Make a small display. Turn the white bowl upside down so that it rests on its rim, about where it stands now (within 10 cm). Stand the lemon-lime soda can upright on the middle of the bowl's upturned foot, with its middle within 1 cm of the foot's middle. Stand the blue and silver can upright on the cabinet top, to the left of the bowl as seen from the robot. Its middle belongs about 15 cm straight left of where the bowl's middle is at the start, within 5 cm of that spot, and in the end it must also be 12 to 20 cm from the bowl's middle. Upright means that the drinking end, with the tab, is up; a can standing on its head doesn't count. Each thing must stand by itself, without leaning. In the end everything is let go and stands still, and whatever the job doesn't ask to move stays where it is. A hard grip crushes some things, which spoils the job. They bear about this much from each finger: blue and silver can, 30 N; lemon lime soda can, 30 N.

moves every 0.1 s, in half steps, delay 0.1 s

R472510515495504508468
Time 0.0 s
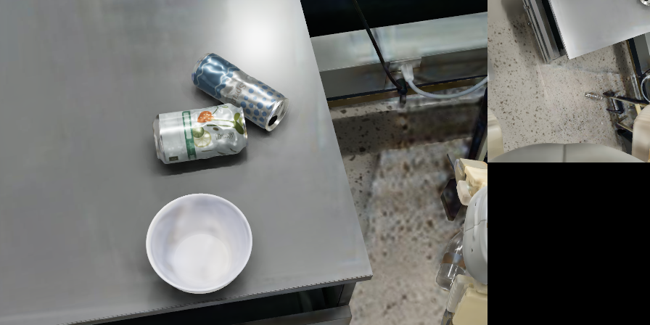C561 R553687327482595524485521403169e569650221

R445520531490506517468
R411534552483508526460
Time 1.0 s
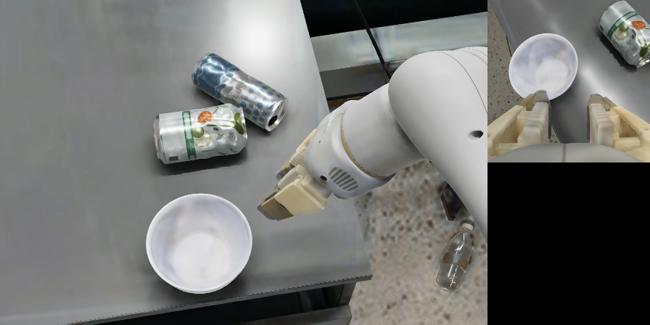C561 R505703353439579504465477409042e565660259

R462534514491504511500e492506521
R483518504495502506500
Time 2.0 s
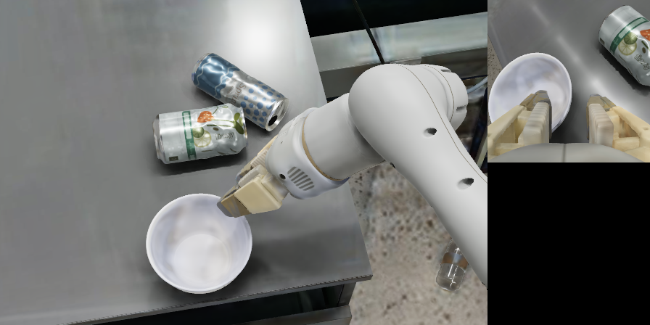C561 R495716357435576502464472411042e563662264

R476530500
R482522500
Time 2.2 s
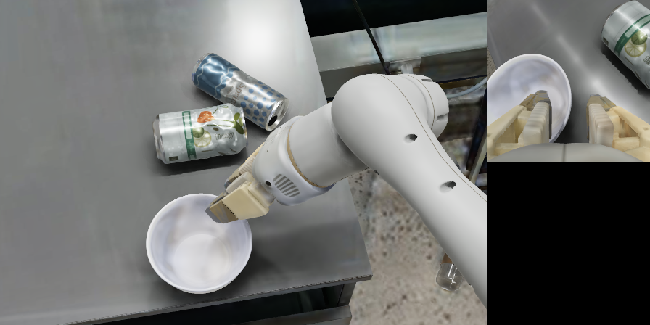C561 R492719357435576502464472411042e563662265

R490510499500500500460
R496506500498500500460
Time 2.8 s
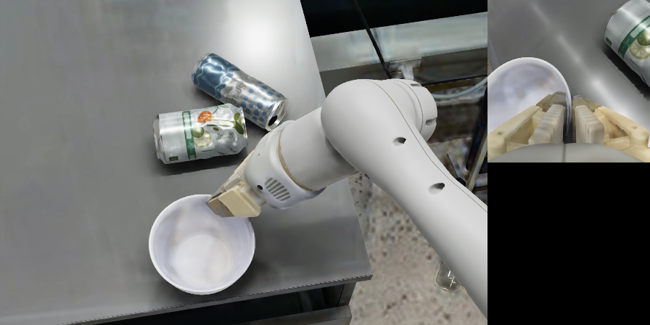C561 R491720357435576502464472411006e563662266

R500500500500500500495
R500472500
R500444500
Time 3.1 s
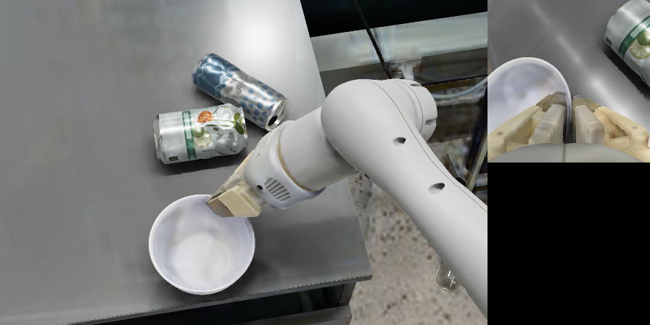C561 R491719357435576501464471411006e562662266

R498454502
R498480500
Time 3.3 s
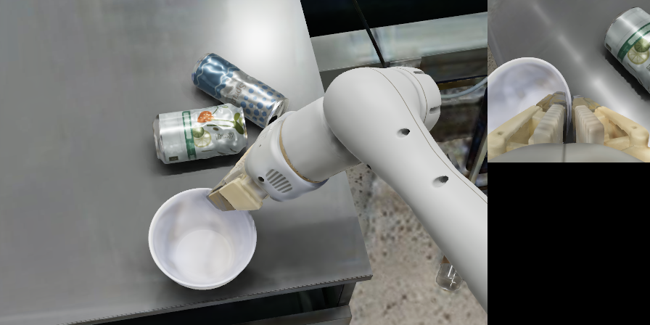C561 R491714357435576502464472411006e562662266

R500494498
R500494498
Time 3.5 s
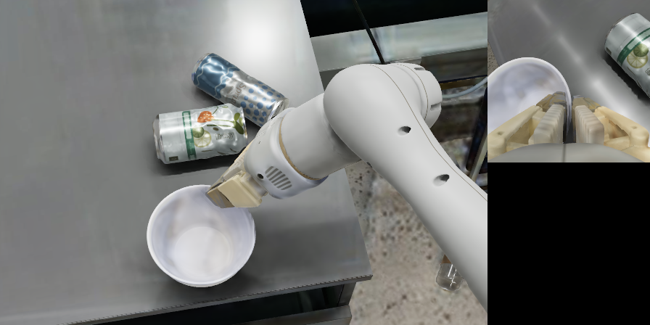C561 R491714357435576502465472411006e562662265

hold
hold
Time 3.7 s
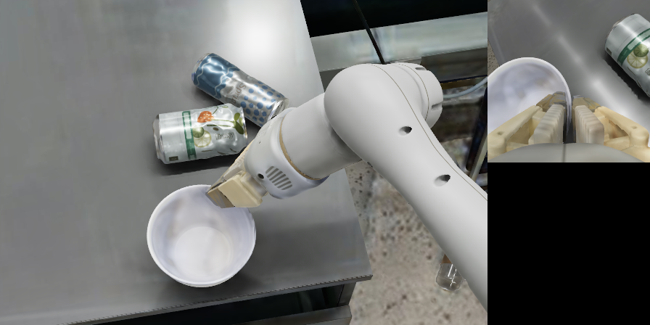C561 R491714357435576502464472411006e562661265

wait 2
R498482498512496497495
R496466498527494495495
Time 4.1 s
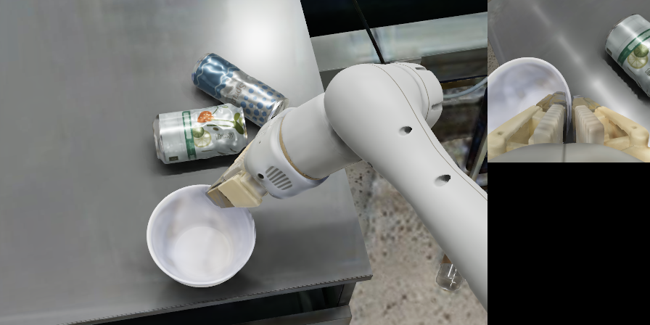C561 R491713357436577504465475410006e562661264

R499448494543490492495
R507438493551488491495
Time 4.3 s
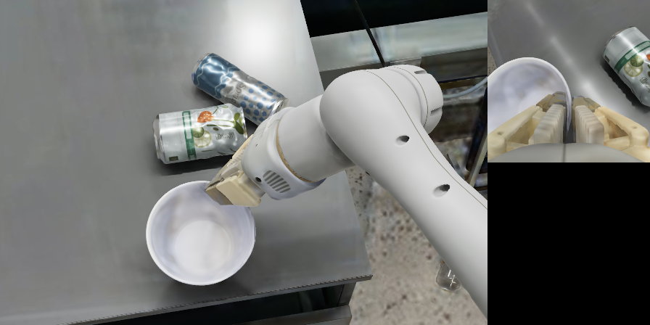C561 R491709357438577512468489406006e563658258

R519438492553488489495
R525446492553488489495
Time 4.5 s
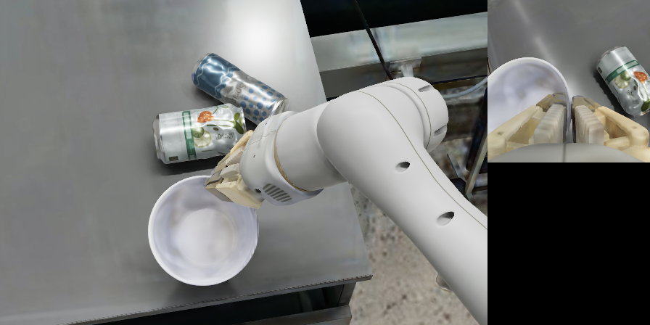C561 R492702357440576525473509404006e564655251

R527454493553488491495
R531460491553490491495
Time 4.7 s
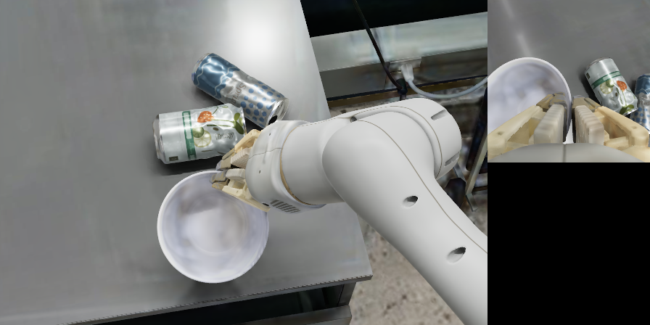C561 R494698357440572536478529407006e566653242

R533466491553490489495
R533466489553490489495
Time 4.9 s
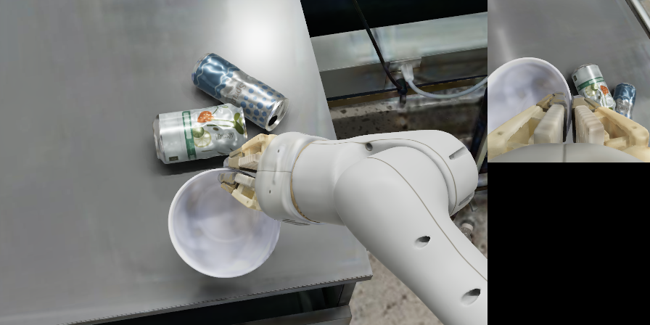C561 R497694356441565547483547413006e567651233

R531470491551490489495
R533476493551490489495
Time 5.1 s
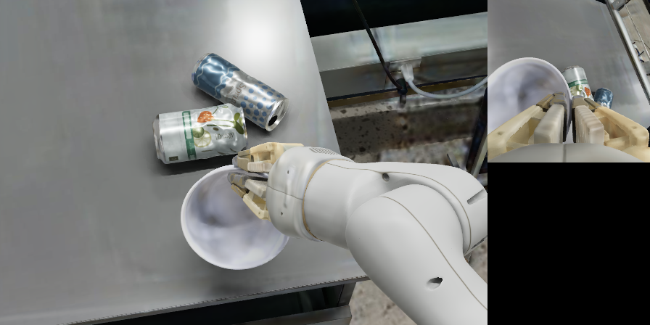C561 R500691356441558557489564424006e568650225

R526482497551490491495
R526488501551490491495
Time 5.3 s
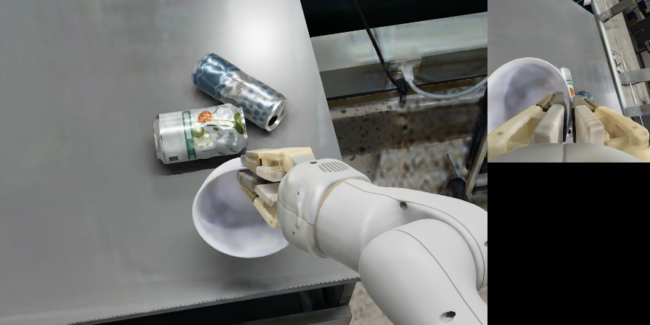C561 R502689356440547564495578438006e568650219

R510500505551490489495
R501514512549492491495
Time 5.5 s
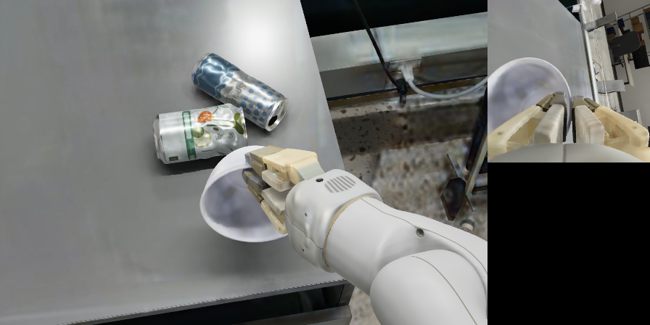C561 R502686356439536570501589455006e569651216

R485528505547490493495
R484538500547492495495
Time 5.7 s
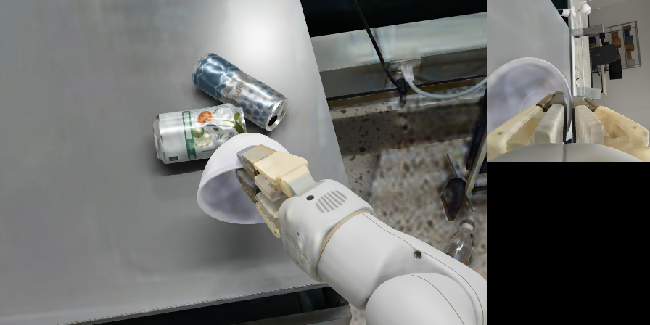C561 R498687356436525573508596474006e572654216

R486542497547492497495
R484546494547490497495
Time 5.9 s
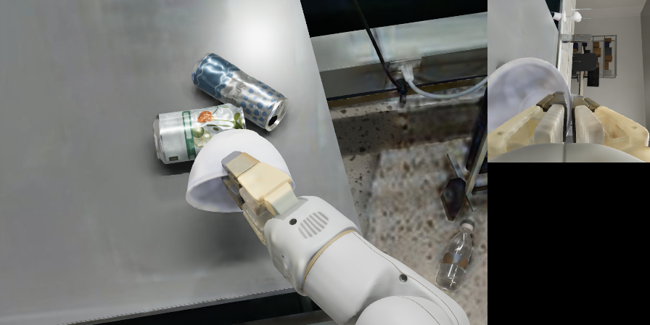C561 R494690355434513574512599494006e580662220

R482548494547490497495
R477550492547488497495
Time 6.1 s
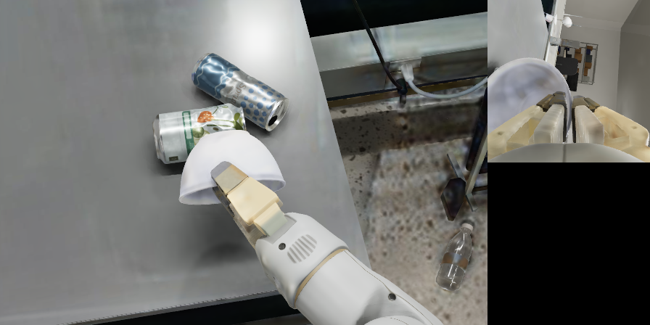C561 R491693354431501572516598513006e590674226

R475554493547488497495
R476558496547488497495
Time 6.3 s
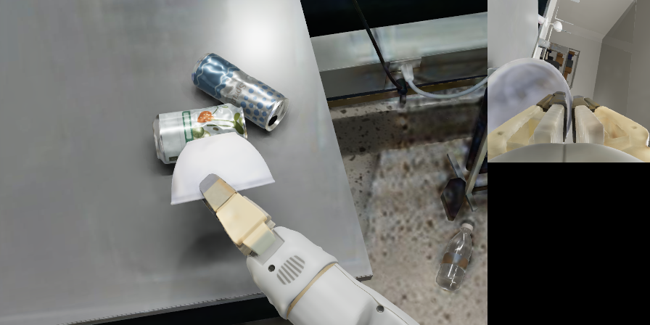C561 R488698353428491568518593532006e599689235

R488556497538490498495
R498552496528490501495
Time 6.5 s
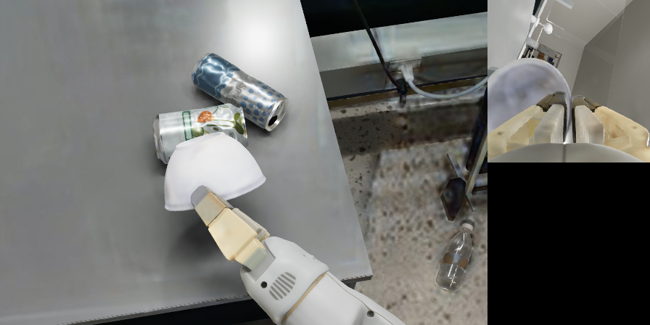C561 R486703352424482563519586548006e605706242

R506540499514496501495
R510532505
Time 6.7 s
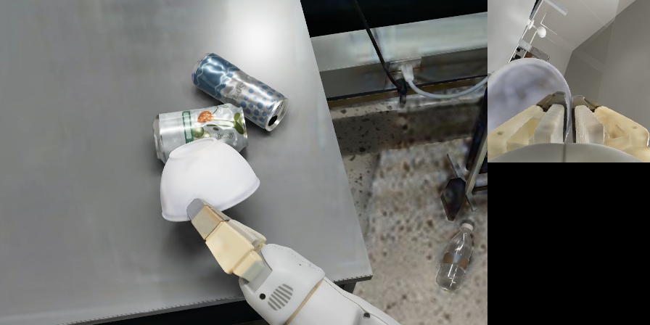C561 R486707352423478560518583553006e608717246

R504518502
R502512500
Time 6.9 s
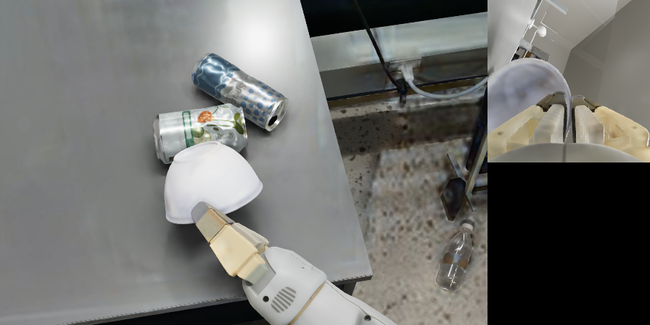C561 R487709352423478560518583553006e609720246

R514506477492498501527
R529506455482496500527
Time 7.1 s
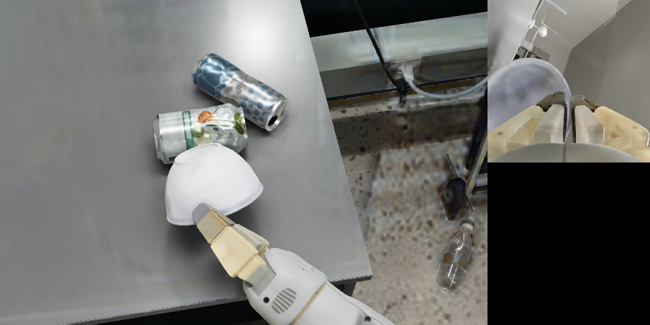C561 R487710350423479560517585551013e610719243

R533500453478498500540
R526498458478500500531
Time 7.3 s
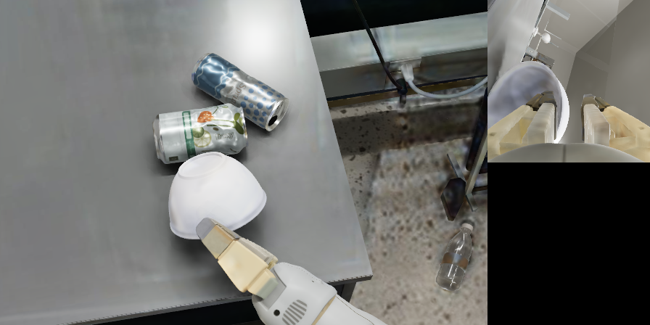C561 R490711346422484561516589543041e610715237

R515498465480498498540
R515498471480498496533
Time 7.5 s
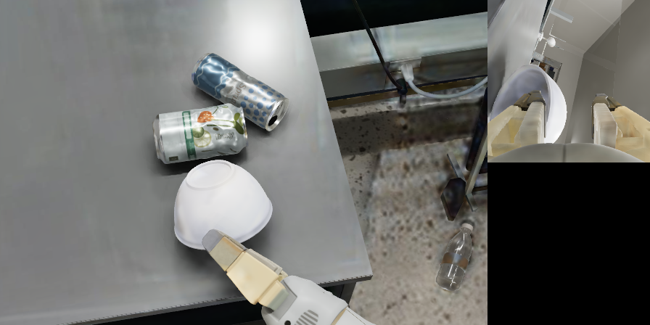C561 R492711342421490561515592535069e610710230

R512498477478500498540
R512500481478500498531
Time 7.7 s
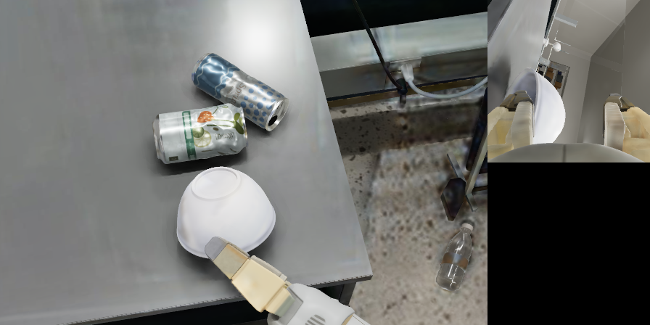C561 R493711340421495561515595527098e608704225

R510502485478500498540
R511500489478502498529
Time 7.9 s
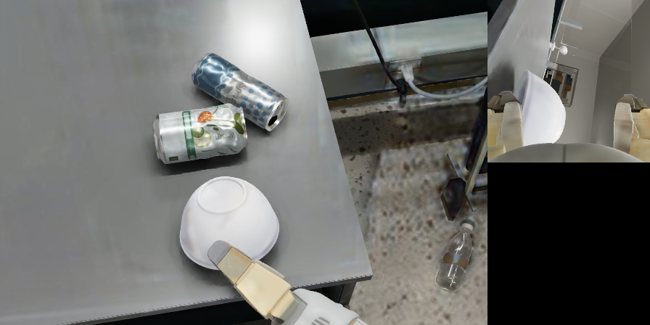C561 R494712338421500561515597519125e606698221

R511492495480502496535
R510484499482502496523
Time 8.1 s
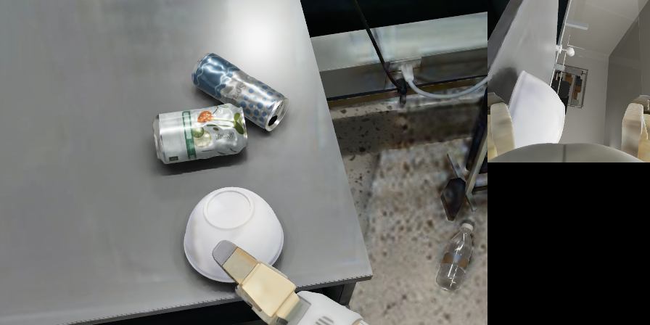C561 R495711337421506561515598511148e604693218

R515486491477502492516
R524494484471502487506
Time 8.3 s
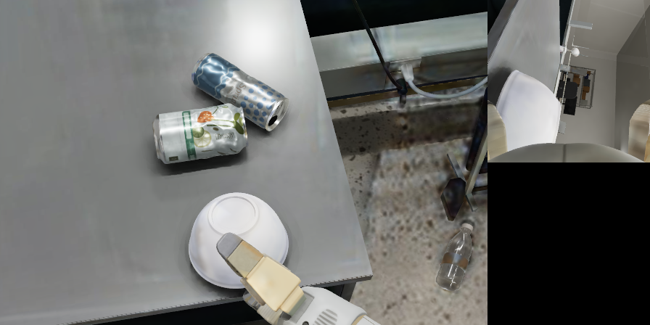C561 R496710337421512560517599502161e600686214

R517492490485504490500
R506492499
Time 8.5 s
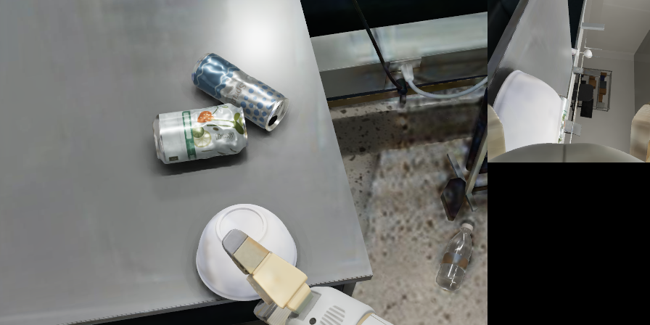C561 R498709335422520560521598495164e596680211

hold
hold
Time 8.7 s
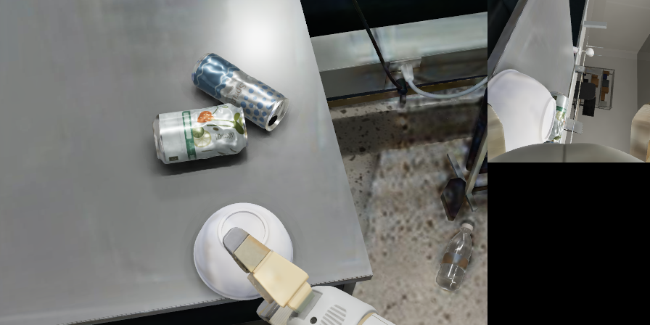C561 R498709335423520560521598495164e595679210

hold
R511478495486502497500
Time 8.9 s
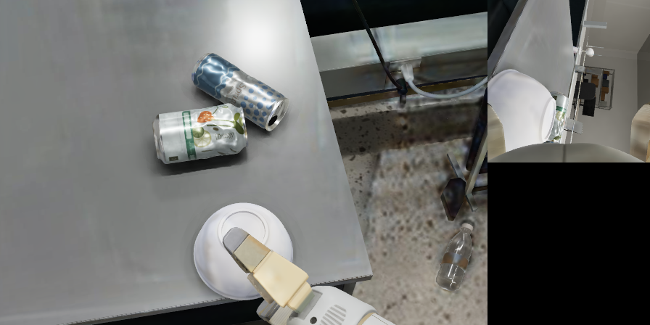C561 R498709335423520560521598495164e594678209

R517456488471504491500
R517440510467508489487
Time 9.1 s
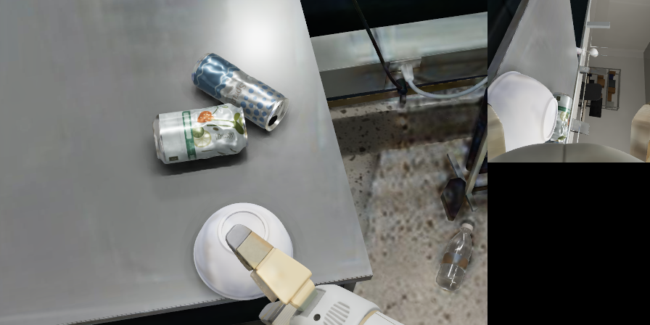C561 R500705334424528558522596483164e589672207

R509442531465508489487
R492458563461508490479
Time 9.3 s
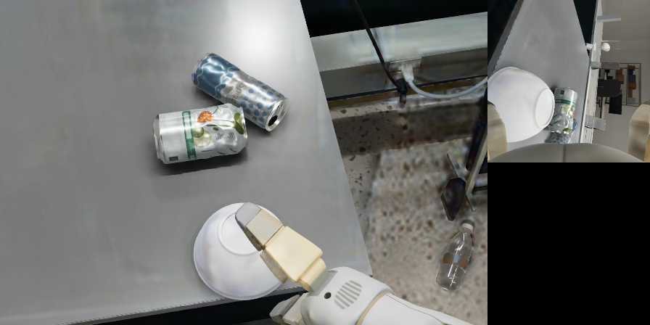C561 R503701337427539556524592468152e582665208

R481474591457508490485
R468490599455504490478
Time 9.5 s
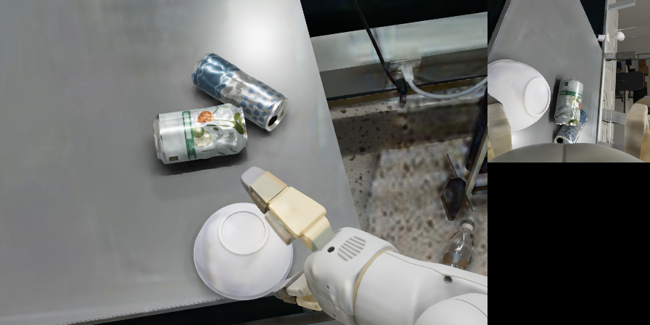C561 R504699347431550552524584451138e579661219

R464500601455504492485
R468514601452506493478
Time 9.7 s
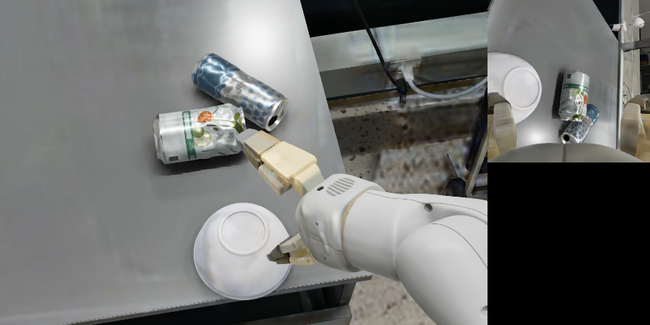C561 R502698357435561545525573436124e577661235

R472526604452506493485
R472540602452506493492
